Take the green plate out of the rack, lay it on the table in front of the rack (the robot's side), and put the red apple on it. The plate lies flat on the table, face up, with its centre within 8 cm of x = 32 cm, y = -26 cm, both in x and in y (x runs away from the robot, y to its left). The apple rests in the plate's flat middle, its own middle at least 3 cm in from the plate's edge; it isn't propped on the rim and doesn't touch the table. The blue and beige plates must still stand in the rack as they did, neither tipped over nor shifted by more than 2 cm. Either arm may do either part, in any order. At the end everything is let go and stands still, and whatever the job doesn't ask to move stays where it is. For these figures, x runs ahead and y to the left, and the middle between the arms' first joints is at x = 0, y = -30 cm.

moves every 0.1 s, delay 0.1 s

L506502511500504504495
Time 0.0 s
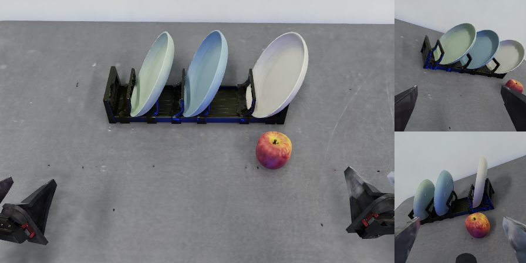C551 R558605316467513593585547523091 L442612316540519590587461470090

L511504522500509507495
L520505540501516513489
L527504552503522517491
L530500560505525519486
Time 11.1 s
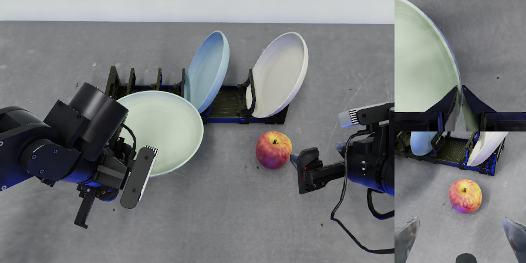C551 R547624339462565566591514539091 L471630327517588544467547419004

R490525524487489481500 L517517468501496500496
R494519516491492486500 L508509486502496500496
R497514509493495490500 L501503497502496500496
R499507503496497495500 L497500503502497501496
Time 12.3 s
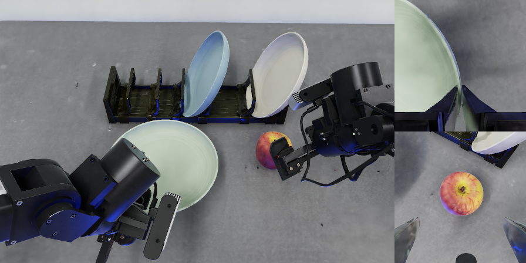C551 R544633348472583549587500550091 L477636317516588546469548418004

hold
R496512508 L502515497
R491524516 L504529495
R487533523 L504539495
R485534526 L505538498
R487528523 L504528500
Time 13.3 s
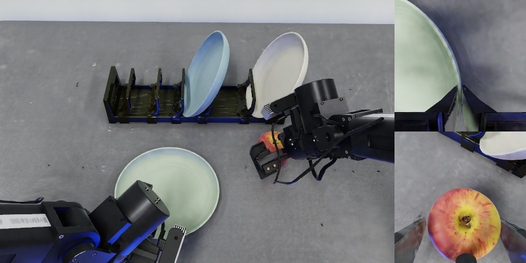C551 R537651359472583548586500550074 L478654314515588545469548418004

R500500501500500500483 L500500500500500500516
R500499501500500501483 L499499498499500500513
R500500501500500501483 L499498497
R498486499 L497486491499500500506
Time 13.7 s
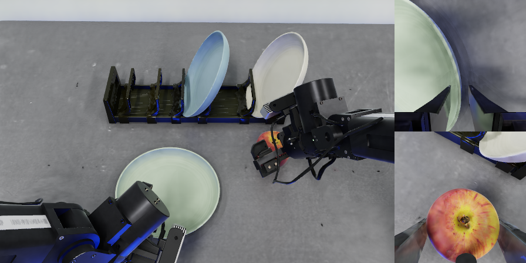C551 R537651359472583549586499550069 L478654315516587546469549418019

R496471499 L495475485499500500505
R493464497 L486460480
R490467495 L478453477
R495483494 L463454483
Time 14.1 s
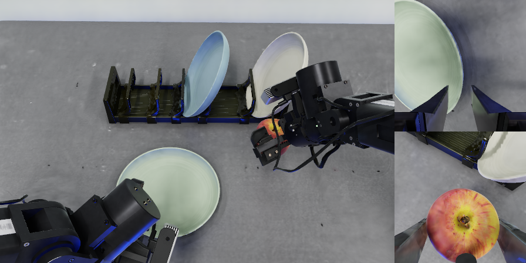C551 R535640359471582549586500551069 L476643310518586547470550419024

R500494497 L451460490498500503500
R502501498 L454471495497501503500
R502500500 L465477495497503502500
L482489495497503501500
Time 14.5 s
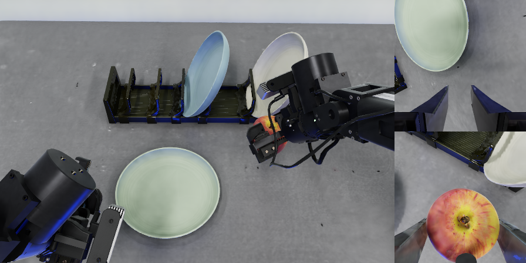C551 R533638358471583548586500551069 L460628309515586548472550418024

L494495495498503501500
L500500496498503500500
L501499497
L501499497
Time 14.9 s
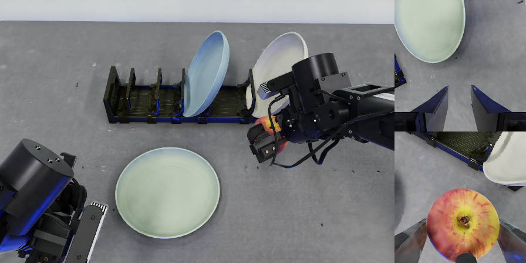C551 R534638358471583548586500551069 L457626308515587547470549418024

L501499497
L501499498
hold
hold
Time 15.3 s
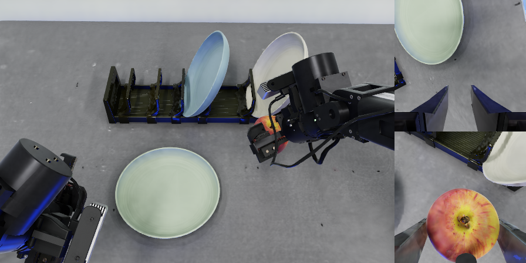C551 R534638358471583548586500551069 L457626308516587546469549418024

hold
hold
R486500493
R472500487
R451500478
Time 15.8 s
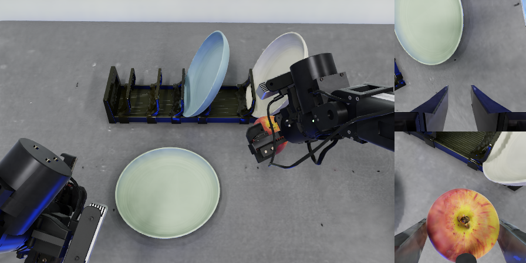C551 R532638357472583548586500550069 L457626307516587546469548418024

R440500474
R434501471
R434502472
R436503473
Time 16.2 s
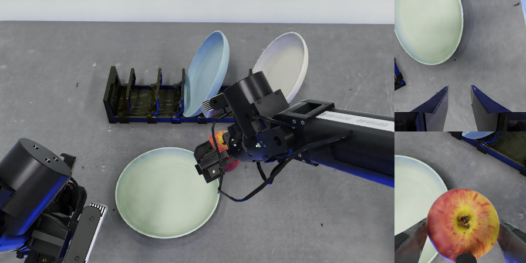C551 R508637347471583548585500552069 L457626307516587546469548418024

R438504473
R456518479500503499490
R473530487
R491531496
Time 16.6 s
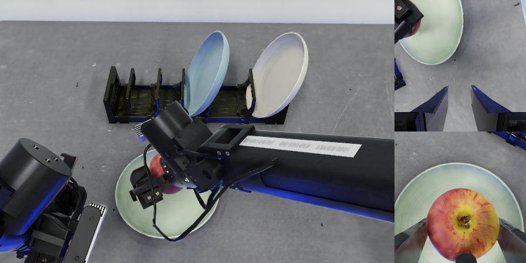C551 R486641337471583548585500552069 L457626308516587546469548418024

R497523501
R499512502
R499507502
R500503501501500500522
